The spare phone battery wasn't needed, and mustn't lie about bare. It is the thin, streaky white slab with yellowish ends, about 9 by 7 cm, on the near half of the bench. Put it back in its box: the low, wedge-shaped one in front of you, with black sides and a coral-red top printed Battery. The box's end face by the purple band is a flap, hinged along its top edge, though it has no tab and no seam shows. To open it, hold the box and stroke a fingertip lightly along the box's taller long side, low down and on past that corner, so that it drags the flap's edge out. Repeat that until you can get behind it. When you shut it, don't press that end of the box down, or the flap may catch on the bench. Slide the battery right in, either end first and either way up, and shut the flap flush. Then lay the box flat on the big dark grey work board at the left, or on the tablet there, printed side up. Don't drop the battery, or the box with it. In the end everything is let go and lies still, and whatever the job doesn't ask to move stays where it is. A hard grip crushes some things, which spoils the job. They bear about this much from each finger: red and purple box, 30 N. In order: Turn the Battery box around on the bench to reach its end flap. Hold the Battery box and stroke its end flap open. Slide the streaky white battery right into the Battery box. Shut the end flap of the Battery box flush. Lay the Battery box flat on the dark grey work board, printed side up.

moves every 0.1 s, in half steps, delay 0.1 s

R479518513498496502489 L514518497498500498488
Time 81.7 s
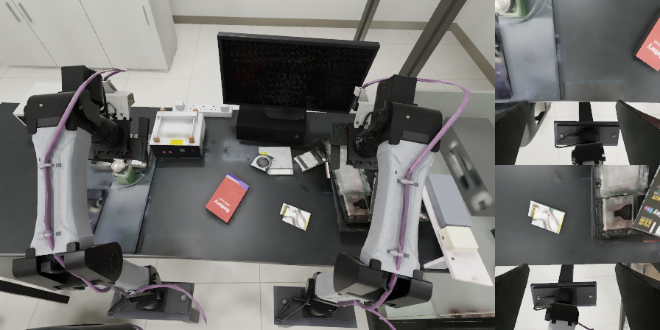C556 R565633336505588547599501487087 L429637347498589546600502500087

R458534525494492504489 L528536494496500496488
R440546534492490505493 L539548487494498494493
R452536527494494504500 L531530484498498494500
R454538527494494504489 L531526484500496494488
R450540532494494504489 L535530486502496494488
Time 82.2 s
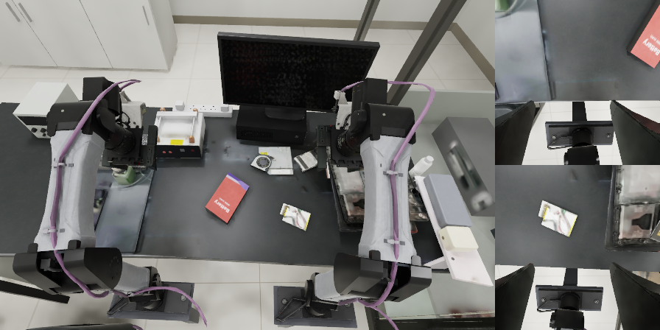C556 R557640340500590543600503494074 L434646346501591541600499499073

R438548536492492507493 L543540483498496494493
R452540527492494505500 L531530484498496494500
R452540527492494505489 L529530484498494494488
R446540532494494506489 L533534486500494494488
R436548536492492507493 L541540483498496494493
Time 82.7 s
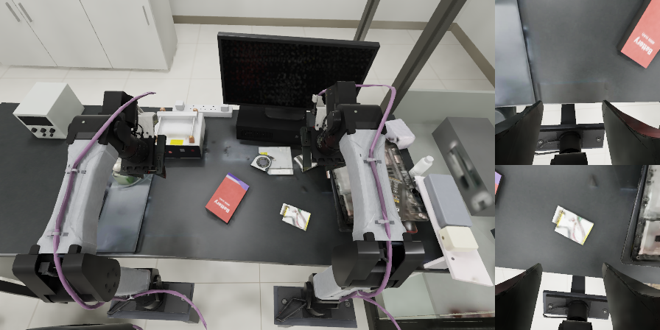C556 R547649347494592540600506501054 L442655345505592538600495500053

R450540526492494505500 L531528484498496496500
R448540526492492505489 L529530486498496496488
R444540530494492506489 L531534488500496494488
R434548535492490507493 L537542483498496494493
R446542524490492507500 L529530484498496494500
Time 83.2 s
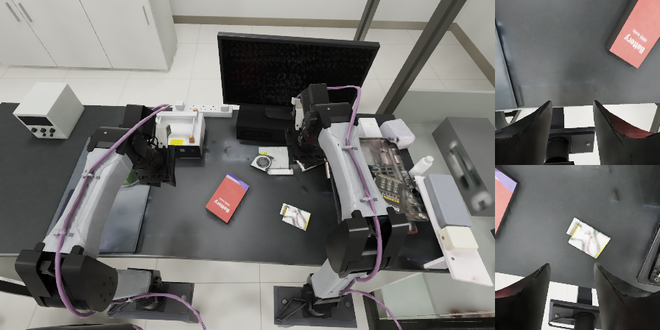C556 R538657353491593535600508506043 L448663343508593535600492500041

R444542524491492509489 L531530486498494494487
R438540530493490509489 L535534488500494494487
R428546537493488511493 L541542483495496492493
R440532530497490510500 L529530484496496494500
R438522536499490510489 L529530486498496494488
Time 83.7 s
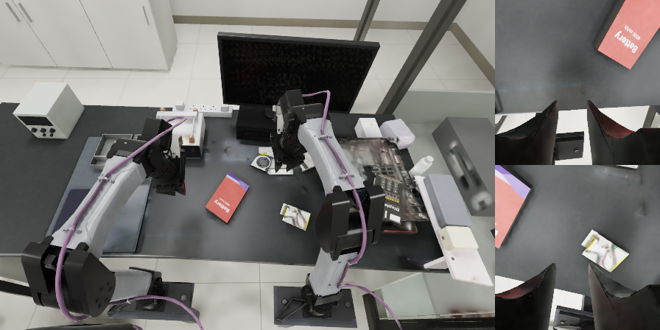C556 R528669358487596526599511511032 L455672341510594532599488502028

R433518541501490512489 L535538490497496492488
R423530547499488512493 L541546483495496492493
R436524534497490510500 L531534486496496494500
R436524536499490510489 L531534486493496492492
R431522543501490512489 L531538490495496492492
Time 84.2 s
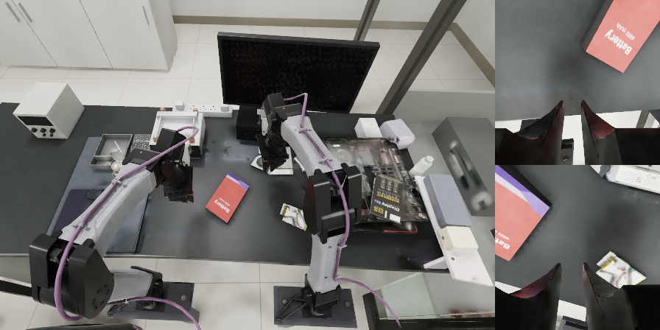C556 R518678364482596520597515517017 L462680340513594531599485504012

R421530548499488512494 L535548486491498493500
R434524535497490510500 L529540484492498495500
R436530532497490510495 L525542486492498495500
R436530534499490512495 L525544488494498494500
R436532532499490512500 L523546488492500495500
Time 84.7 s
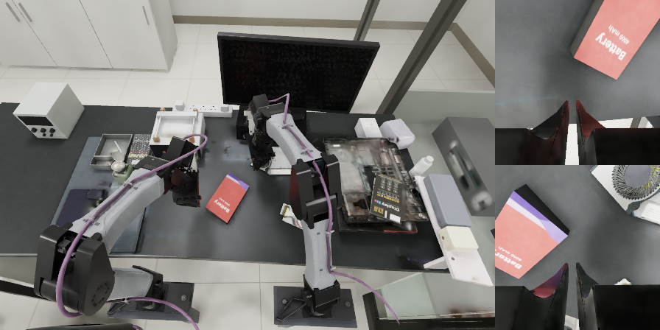C556 R509685371478596515596518521005 L466688339516594530598482505007

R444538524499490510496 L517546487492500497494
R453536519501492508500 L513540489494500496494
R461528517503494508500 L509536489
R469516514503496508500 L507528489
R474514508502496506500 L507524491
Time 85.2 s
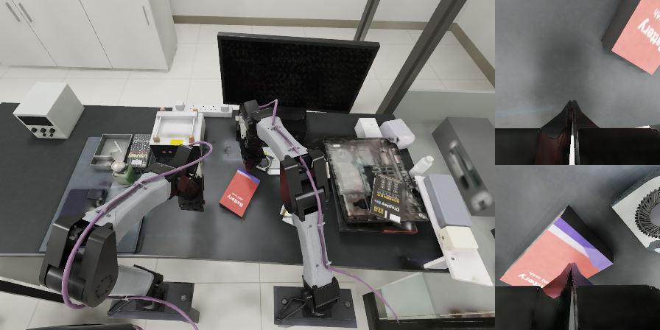C556 R503694374475596512595521524000 L469695339517595528598481505000

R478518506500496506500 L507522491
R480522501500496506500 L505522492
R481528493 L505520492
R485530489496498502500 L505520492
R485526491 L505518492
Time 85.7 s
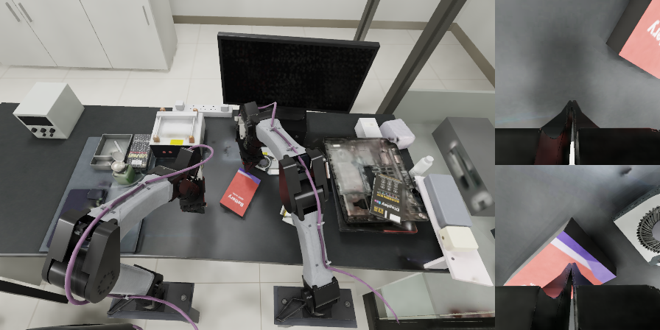C556 R502697375474595514594522525000 L469699339517595528598481506000

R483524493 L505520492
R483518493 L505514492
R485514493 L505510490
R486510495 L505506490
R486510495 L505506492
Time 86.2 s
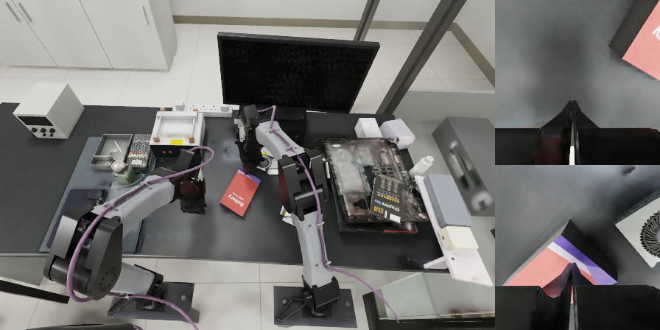C556 R501699375474595514594522525000 L469701339517595527598481506000

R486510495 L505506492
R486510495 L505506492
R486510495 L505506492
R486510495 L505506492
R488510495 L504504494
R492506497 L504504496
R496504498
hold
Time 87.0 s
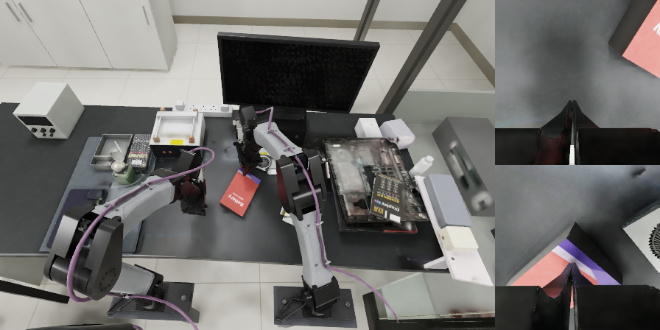C556 R500701374473595513594523526000 L469701338518595526598480505000

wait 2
R517498511502492502500 L523498510
R534494524506486500500 L548496521502502500500
R546498531508478497500 L564494530
R557500536510474495500 L569486541508498499500
R558510532512474495500 L557492542510494499500
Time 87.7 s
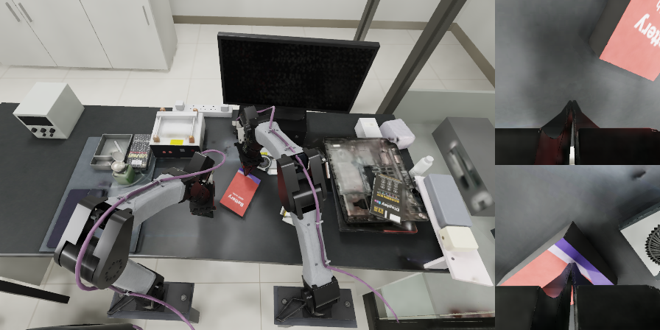C556 R502701375472595511592524532000 L477704338519596523598480502000

R554518522510474495500 L547500539508492499500
R543534507506480496500 L524516526504492502500
R534550492500486494500 L509526517502494504500
R529548488497490492500 L501518514502496504500
R525550484495494490500 L497518510502496506500
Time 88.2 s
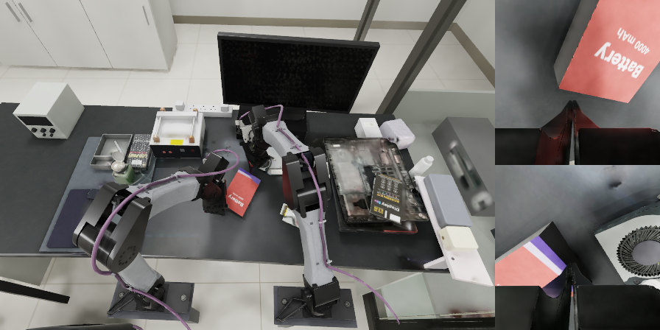C556 R507702378468594513587524543000 L485708341520595523598479504000

R519554481495494488500 L495520510502498506500
R512548477495494488500 L499512518504498504500
R512544475495494488500 L502504522
R508542473493494488500 L504496524506498502500
R504542470491494489500 L506488530508498499500
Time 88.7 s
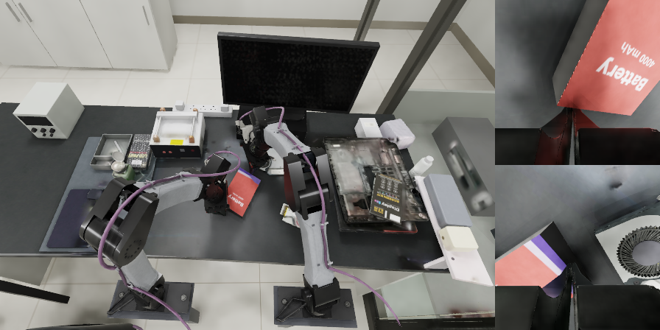C556 R507702378466593516587524544000 L485711342519595523598480504000

R500540466489492491500 L508484534510498499500
R496540464489492491500 L511482539510496497500
R493540462489492491500 L513480541512496497500
R493540458485492493500 L515478543512496497500
R491542453483492493500 L515476545514496495500
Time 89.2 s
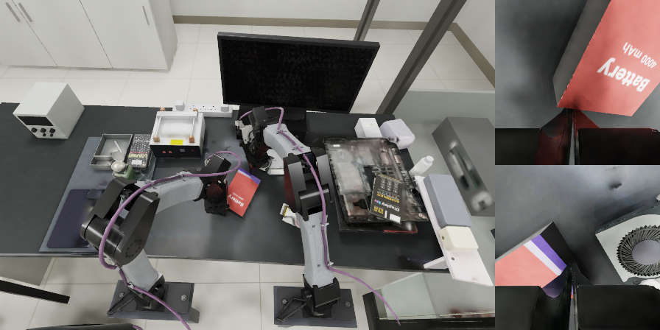C556 R507702378468593517587522545000 L485711342519596523598480504000

R491542455484492495500 L515476545514496495500
R491542455484492495500 L515476545514496495500
R489542457484492495500 L515476545514496495500
R489540457484492495500 L515476545514496495500
R489542457484492495500 L515476545514496495500
R489540457484492495500 L515476545514496495500
R489540457484492495500 L515476545514496495500
R489540459484492495500 L515476545514496495500
R494528470486492495500 L510478533512496497500
R497516480487494493500 L503482520510496499500
R499506492489496493500 L499484512508496499500
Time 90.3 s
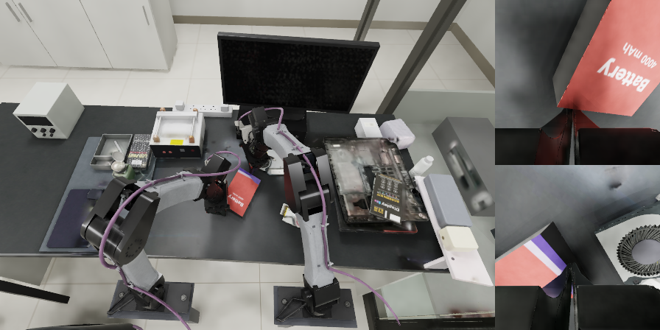C556 R507702377469593516587521545000 L486711342519596523598480504000

R503496508495496492500 L494486502506496502500
R509494513498498494500 L494486504506496502500
R513494521 L494486504508498501500
R516498523504496496500 L494486506508498501500
R522500525506496496500 L494486506506498502500
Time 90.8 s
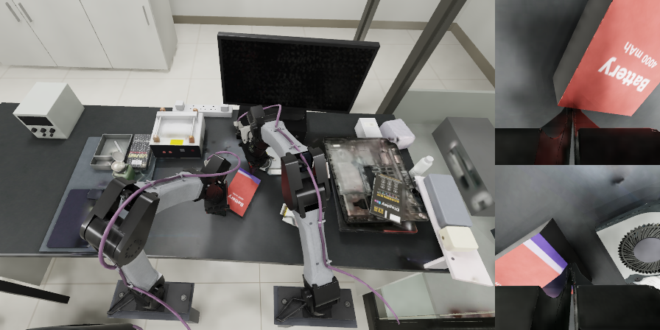C556 R507702377471595512587522544000 L485711342519596523598480505000

R521508521506498498500 L494486506506498502500
R519512519506498498500 L494486506506498502500
R519518517 L494486506506498502500
R521522515 L494486506506498502500
R523528510 L494486506506498502500
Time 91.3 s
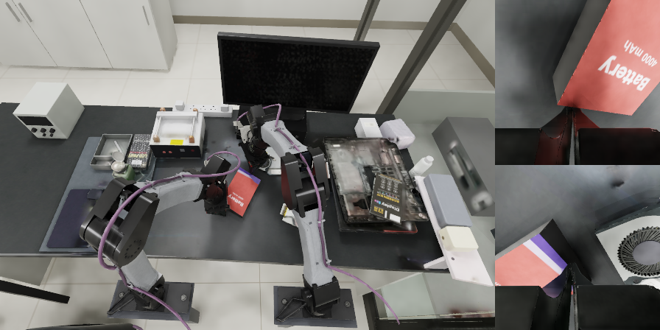C556 R507702378470595512587522545000 L485711342519595523598480505000

R523534508502498494500 L494486506506498502500
R522532506502498494500 L496488506506498502500
R522532506501498492500 L496490506
R522532506501498492500 L498496502
R522532506501498492500
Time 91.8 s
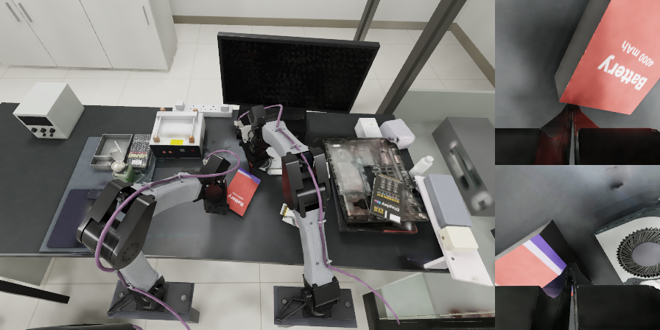C556 R507702378468594512586523545000 L485709343518595526598480506000

R522532506501498492500
R522532506501498492500
R522532506499498492500
R522532506499498492500
R517516507499498492500
R513498507501498492500
R511484509501498492500
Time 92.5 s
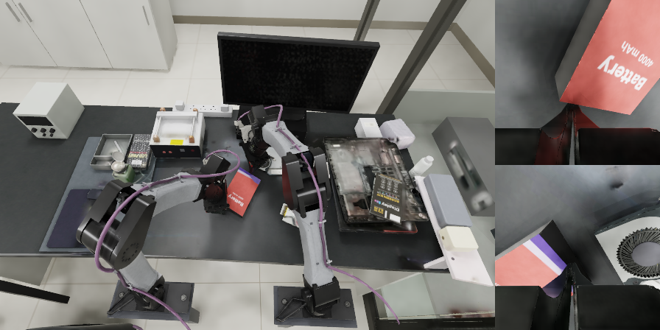C556 R507702378468594513586523545000 L485709343518595526598480506000

R511472511501498492500
R511470519506498494500
R510468527510498497500
R516478529510498497500
R522488529508498497500
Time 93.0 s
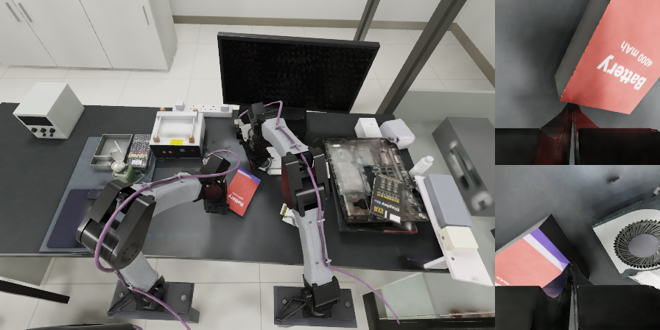C556 R508700378471595511587522544000 L485709343518595526598480506000

R524500524506498498500
R521506521506498498500
R521510519506498498500
R519512519506500498500
R521516511
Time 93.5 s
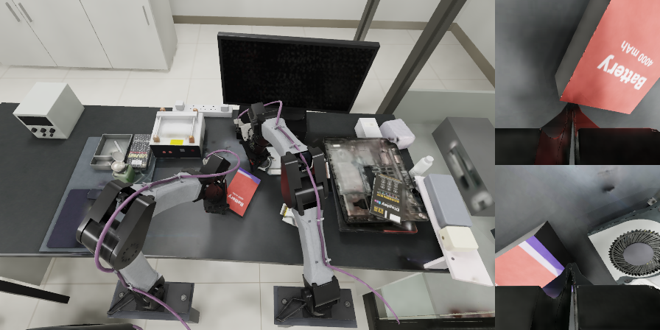C556 R508701380471595512586521546000 L485709343518595526598480506000

R522522504
R522522502
R522520504
R522516506
R522512506
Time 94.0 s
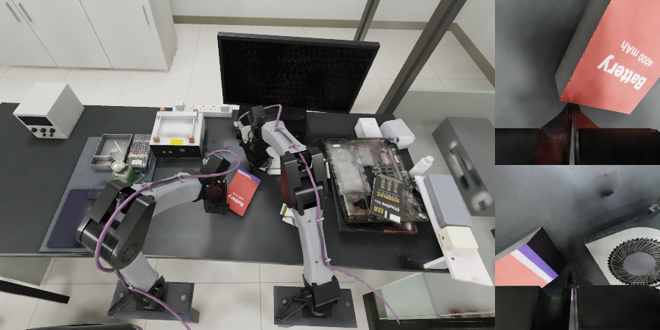C556 R508705379471595512586521546000 L485709343518595526598480506000

R522508506
R521504507
R521502509
R521502509
R521502509
R521502509
R521502509
R521502509
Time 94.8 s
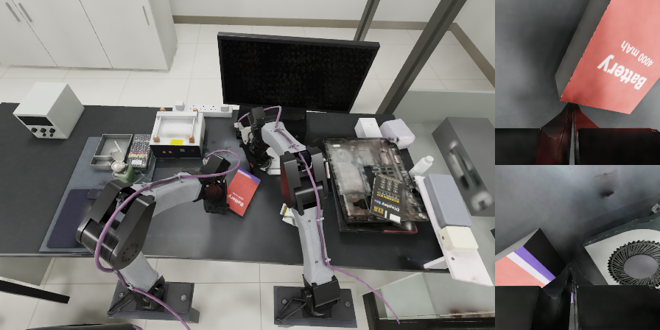C556 R508706379471595512586521546000 L485709343518595526598480506000

R519502507
R512500505
R506500504
R506500502
R504500502
R504500502
R506500502
R506500502
R504500502
R504500502
R504500504
R504500502
R504500502
R504498504
R504498504
R504498504
R495496488 L498498504
R486494475502498498500 L499496508
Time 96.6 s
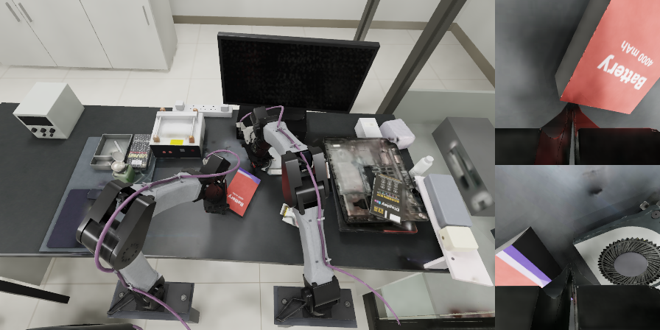C556 R510707380472595512587520545000 L485709342517595526598480506000

R482492467500496500500 L503492514504500498500
R478486465498498502500 L508486522506500496500
R476486466496500504500 L506482532510500495500
R476486466494500504500 L507476540512500493500
R488486471492508507500 L503478540512506493500
